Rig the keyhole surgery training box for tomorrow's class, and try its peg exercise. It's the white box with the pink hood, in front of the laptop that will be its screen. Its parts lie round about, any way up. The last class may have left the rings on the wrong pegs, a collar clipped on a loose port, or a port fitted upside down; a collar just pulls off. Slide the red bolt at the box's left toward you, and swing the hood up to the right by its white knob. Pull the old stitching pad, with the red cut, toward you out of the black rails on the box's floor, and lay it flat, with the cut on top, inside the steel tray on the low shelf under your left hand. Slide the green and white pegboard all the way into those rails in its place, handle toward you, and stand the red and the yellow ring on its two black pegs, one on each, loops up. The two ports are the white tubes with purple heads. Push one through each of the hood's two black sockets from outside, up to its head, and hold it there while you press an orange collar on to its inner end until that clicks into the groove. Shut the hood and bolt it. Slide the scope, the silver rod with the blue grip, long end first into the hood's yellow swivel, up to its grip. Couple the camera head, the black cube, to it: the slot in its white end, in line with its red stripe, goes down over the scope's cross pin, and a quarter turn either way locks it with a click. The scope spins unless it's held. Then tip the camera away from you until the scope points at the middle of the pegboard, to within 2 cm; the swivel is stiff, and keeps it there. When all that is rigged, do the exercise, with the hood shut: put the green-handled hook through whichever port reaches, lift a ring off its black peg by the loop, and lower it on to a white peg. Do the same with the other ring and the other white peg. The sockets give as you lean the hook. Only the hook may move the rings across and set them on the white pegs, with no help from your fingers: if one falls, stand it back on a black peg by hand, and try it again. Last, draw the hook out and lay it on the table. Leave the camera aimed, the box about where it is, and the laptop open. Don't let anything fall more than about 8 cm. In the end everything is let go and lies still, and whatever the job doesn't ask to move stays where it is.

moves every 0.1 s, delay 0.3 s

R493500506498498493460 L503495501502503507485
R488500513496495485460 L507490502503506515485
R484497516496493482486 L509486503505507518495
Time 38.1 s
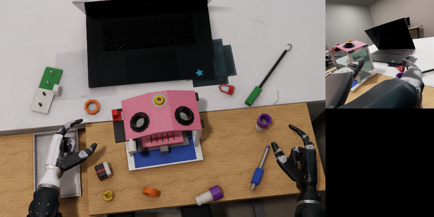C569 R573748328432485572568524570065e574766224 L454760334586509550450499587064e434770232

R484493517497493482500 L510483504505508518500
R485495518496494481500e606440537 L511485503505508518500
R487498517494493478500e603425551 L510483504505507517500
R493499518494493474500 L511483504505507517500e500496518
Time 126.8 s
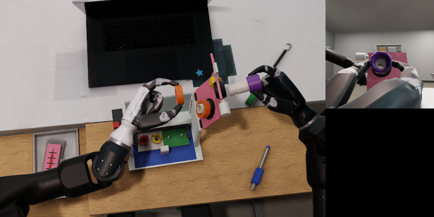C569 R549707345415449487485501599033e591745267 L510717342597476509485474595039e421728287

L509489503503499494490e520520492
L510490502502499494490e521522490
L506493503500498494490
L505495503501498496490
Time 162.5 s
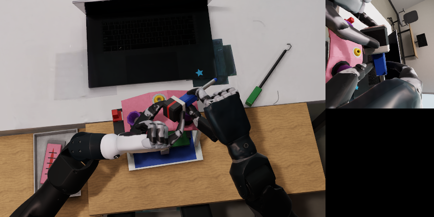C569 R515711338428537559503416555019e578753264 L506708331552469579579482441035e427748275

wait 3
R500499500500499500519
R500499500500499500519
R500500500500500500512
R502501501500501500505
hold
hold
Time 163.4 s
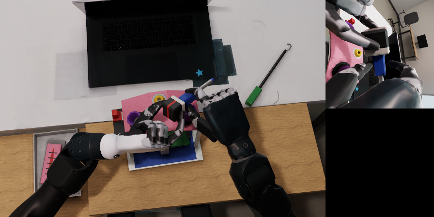C569 R514711338428537558502416555028e578753264 L506708331552470580579482441035e427747275

hold
R511495492
R522489483
R525488482
R524505497501500491506e518498491 L499497502494495502490
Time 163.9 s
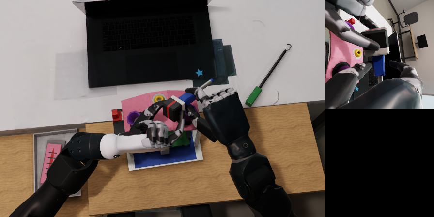C569 R514710337427537558502416555029e579753264 L506708331552470580579482441036e427747275

R522520509502499483506e524492495 L498495505488491504490
R524525517502500481500 L497492501487490504490
R525525517502501480500 L497491501486490504490
R524524517503500480500 L497491500486491504490e486485508
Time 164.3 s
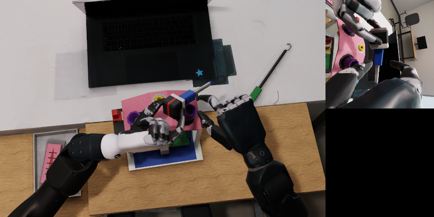C569 R521709333429541558495415553031e585752261 L506709333549477584582480447036e426747275

R522523516503499480500 L497490501487490505490e486479513
R523523517503500480500 L499490502488490507490
R523521517503500480500 L501488501488491506490
R522521516503499480500 L501487501488491505490e499473520
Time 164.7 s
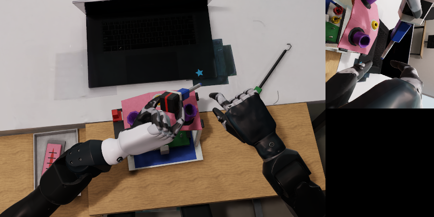C569 R530719339442556559472418550032e596746261 L504708335535501594591475466036e423744276

R522521516503499480500 L500485502488491504490e497465524
R522521516503499480500e522471508 L500486502488491505490
R522521516503499480500e521468509 L500486503488490506490
R524520517504499479500 L501486503489490506490e508461524
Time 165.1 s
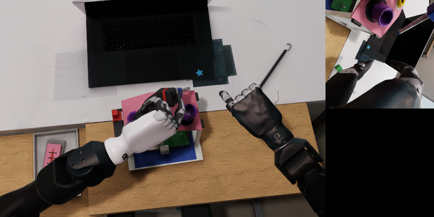C569 R538729345458567561450427546032e604739263 L503706337519525595597478486036e422736282

R524519517504499480500 L503484503489491505490e508456524
R521520516503499481500 L502485504488491505490
R521520516502499481500e509473512 L500485505488490505490
R520520516502499481500e508471514 L501486505487490505490e513454517
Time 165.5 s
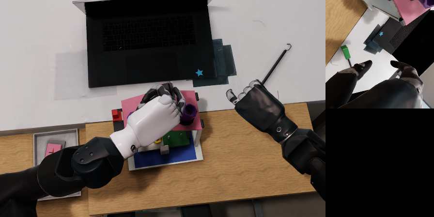C569 R546738351477574564430442542032e610729266 L502705339502546589599485506036e424723290

R523517518504499480500 L503486505487490505490e512450515
R522516518504499481500 L499485507488489506490
R520519516503499481500 L497485508488489505490
R511511509502499489500e500484510 L501489504493494503490e506465504
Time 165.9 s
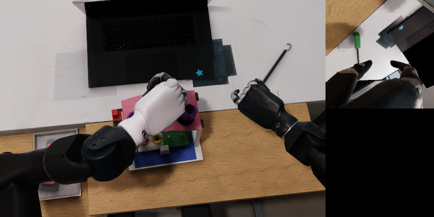C569 R554748356496575566416462538032e612722270 L501703340485563576597496522036e428708297

R508510508501499491500e499483511 L503494503496496502490e501469502
R510510511502498488500 L499499504495496503490
R513509512503500488500 L498500505495495502490
R506505507502500493500 L500499503497497501490e500480499
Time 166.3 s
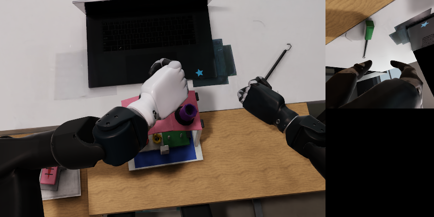C569 R560755361511572568409479536032e612717273 L500700343472573563594507534036e432694300

R504506505501499495500 L502499500e496478498
R505506506501499494500e497491508 L499496501
R505506506501500494500e497490508 L499496501
R504502506501500495500 L501498499
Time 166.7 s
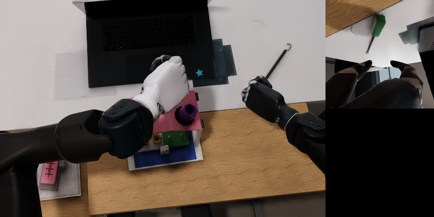C569 R565758364520568570407491535032e611715276 L500701344468576556592512537036e432688300

R504501506501500496500 Le496480497
R504503505501499496500 Le495475496
R503505504501499496500 L498496501
R502504503501500496500 L500497501
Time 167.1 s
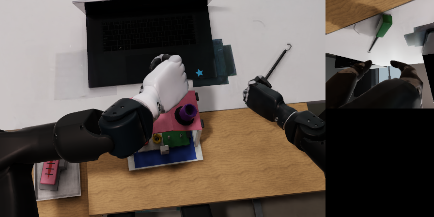C569 R567761366524566571406498534032e610713278 L500701344468576556592511537036e431684300

R500502502
Re499495503 Le498488497
Re499495503 Le498488498
R501498502 L498499501
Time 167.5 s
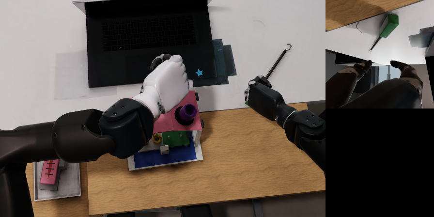C569 R568763367527564572406502534032e609712279 L500700344467575557592512538036e430679299

R501497502
R501498501
R501500501
hold
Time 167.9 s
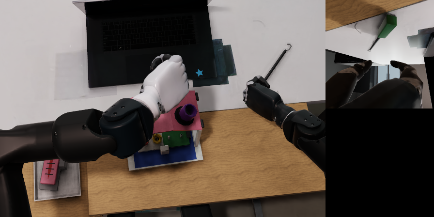C569 R568763367527563572406503533032e608712280 L499700344467575557592512538036e430677299

hold
hold
hold
hold
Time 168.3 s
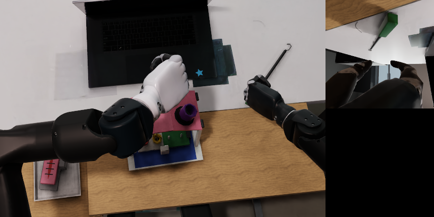C569 R568763367528563572406503534032e608711280 L499700344467575557592512538036e430677299

hold
hold
hold
hold
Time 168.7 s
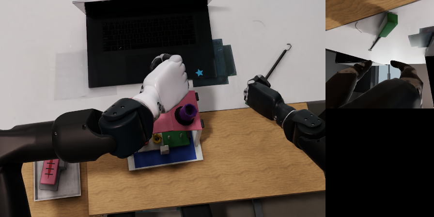C569 R568763367528563572406503534032e608711280 L499700344467575557592512538036e430677299

hold
hold
hold
hold
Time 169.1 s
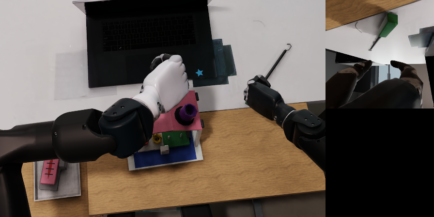C569 R568763367528563572406503534032e608711280 L499700344467575557592512538036e430677299

hold
hold
hold
hold
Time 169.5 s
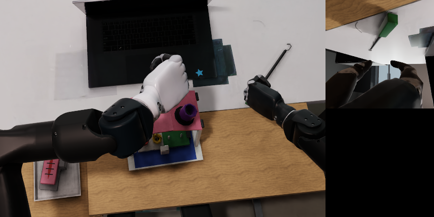C569 R568763367528563572406503534032e608711280 L499700344467575557592512538036e430677299

hold
hold
hold
hold
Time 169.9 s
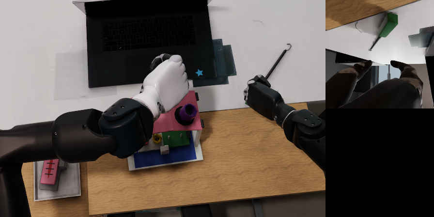C569 R568763367528563572406503534032e608711280 L499700344467575557592512538036e430677299

hold
hold
hold
hold
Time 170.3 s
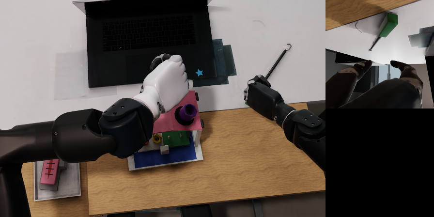C569 R568763367528563572406503534032e608711280 L499700344467575557592512538036e430677299

hold
hold
hold
hold
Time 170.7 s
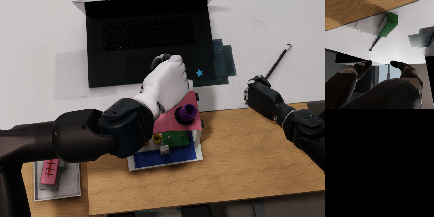C569 R568763367528563572406503534032e608711280 L499700344467575557592512538036e430677299

hold
hold
hold
hold
hold
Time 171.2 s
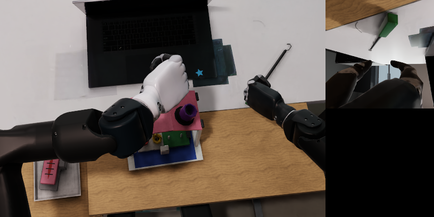C569 R568763367528563572406503534032e608712280 L499700344467575557592512538036e430677299

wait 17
R495514498 L499501501
R491526497 L499502503
R488533494 L498502504
R490529493 L498502503e497491497
R494523497 L498502503e497489497
R497520500 L497500503
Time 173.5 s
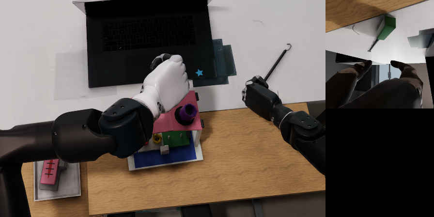C569 R567766368528562573406502534032e607714280 L500700344468575557592511537036e430676299

R498518500 L498499503
R497516499 L499501502
R497513499 L499501502
R497510499 L499501502e499492498
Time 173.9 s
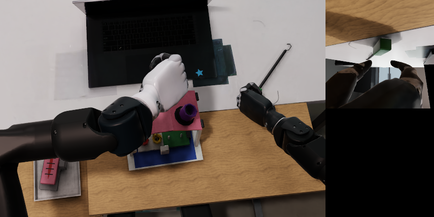C569 R565774367528563573406502534032e603719280 L499701345468575557592512537036e429674298

R498509500 L499502502e499492498
R499509500 L497500503
R500510500 L498500503
R500510500 L498501503
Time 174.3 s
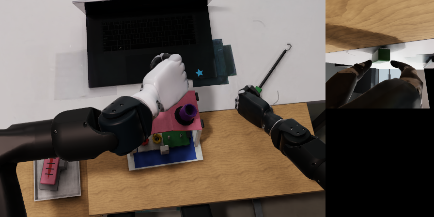C569 R565778368528563572406502534032e601722281 L499702345468576557592512537036e429673298

R499507499499499500465 L499501502
R498504499499499500465 L499501502
R499502499499500500486
R499502499500500500485
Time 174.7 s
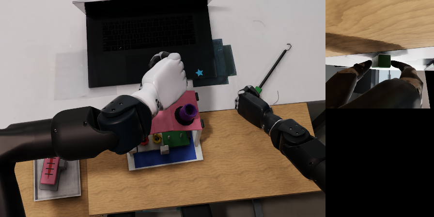C569 R565781368528563572406502534026e599723281 L499702346468575557592511537036e429672298

R498502499500500500485
R498502498
R499502498
R499502499
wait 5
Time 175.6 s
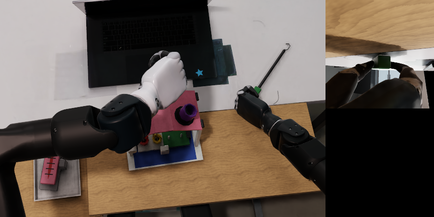C569 R565781368528563573406502534020e599723281 L499702347467575557592511537036e429672298

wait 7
L501501500
L501503500
L501505500
L502507500
L502508500
L501508500
L501508500
L501505500
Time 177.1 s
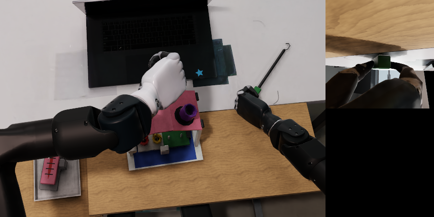C569 R565781368528563573406502534020e599723281 L499703347467575557592512538036e429673298

L502503499
L501501499
L501500500
hold
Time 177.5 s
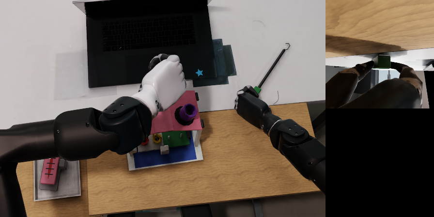C569 R565781368528563573406502534020e599723281 L498706347467575557592512538036e429675298

hold
L502512500501500500490
L502524501502500501490
L501533499
L499537499
L499527500
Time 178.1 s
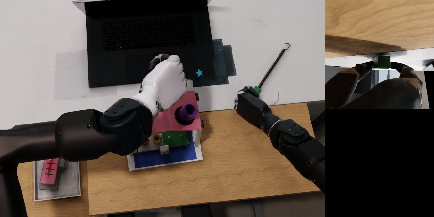C569 R565781368528563573406502534020e599723281 L499707348467574559592510538036e429677298

L500519499
L499509503494500499490
L499503507488500498490
L497498512487499498490
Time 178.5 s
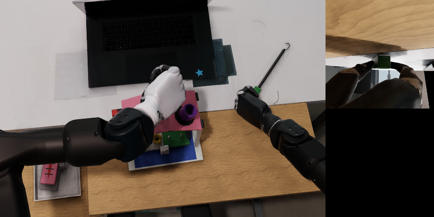C569 R565781368528563573406502534020e599723281 L499719348466574558592512538036e429683299

L497497513488499498490
L498497509493499499490
L498498508494499499490
L499499507491500498490
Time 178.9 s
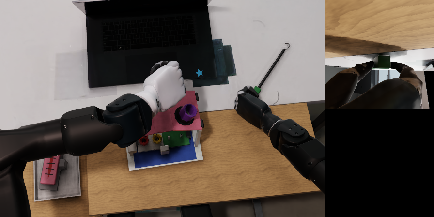C569 R565781368528563573406502534020e599723281 L499720350469583547592515535036e430683300

L498499507492499498490
L498499508492499499490
L499500508490500499490
L499499508492499498490
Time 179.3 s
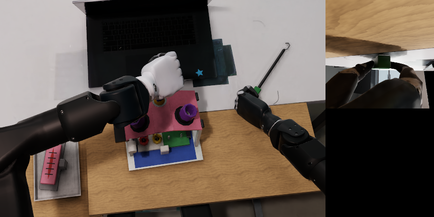C569 R565781368528563573406502534020e599723281 L498721353470588537593517534036e431682300

L499498505496499499490
L500498502
L500498501
hold
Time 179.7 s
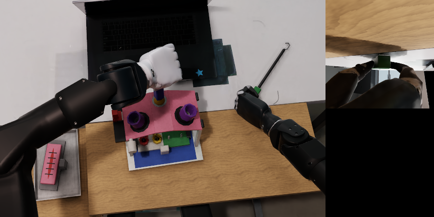C569 R565781368528563573406502534020e599723281 L498721355472592526593519532036e434681300

hold
hold
hold
hold
hold
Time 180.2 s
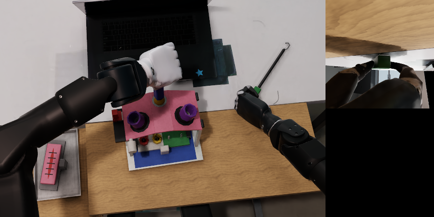C569 R565781368528563573406502534020e599723281 L498721356472592526593520532036e435681300

R499485499498500503490 L499502499
R498470498496501506490 L498505499
R501469501499502504490 L498505499
R502462504499504508490 L498504500500500500526
R499456502495506514490 L498503501500499500526
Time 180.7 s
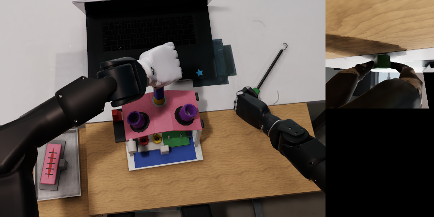C569 R563781366526567569406501534020e600722281 L498721355472592526593520532036e435681300

R501463506498504509490 L498503500500499500517e498493499
R501461506499504509490 L498503500500499500505e498491499
R497458500495505513490 L497502500
R500465503498504509490e509477502
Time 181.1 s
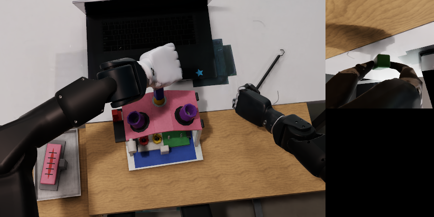C569 R561772364519576562408493538020e605717280 L498721355472593526593519532050e434681300

R501462505499504509490e509474502
R498457502496505512490
R501464505499504507490
R500462505499505508490 L500489500e501485498
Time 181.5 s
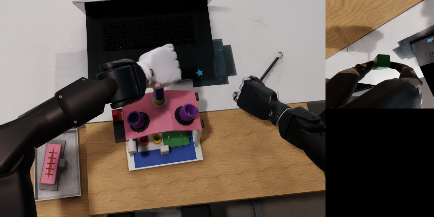C569 R558763361510584553411483543020e608712280 L498722355472592526593520532052e434679300

R496459499494506513490 L500477500e503477497
R495452499494506515490e509472499 L496464501
R497449501495506515490e509470499 L492459500502499499500
R500452502496506513490 L479473497502498497500
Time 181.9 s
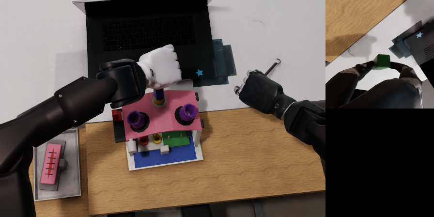C569 R556753359500590543417476551020e610706280 L498721355472593524593520532052e434677300

R500456501497506512490 L468489493502498496500
R499465501498505509490 L468500492501497497500
R499466501497505509490 L468508491500497497500
R498464500496506511490e505481498 L467511490500498496500
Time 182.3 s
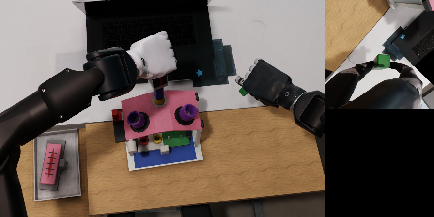C569 R552739357483593532427467560020e612699280 L493708354474593527593516533052e430670297

R499464502497505510490e505481498 L468511491500498497500
R500464502497505509490 L466511492501497497500
R499463500496506511490 L466512490501498496500
R499466500497505510490 L468512490501498497500
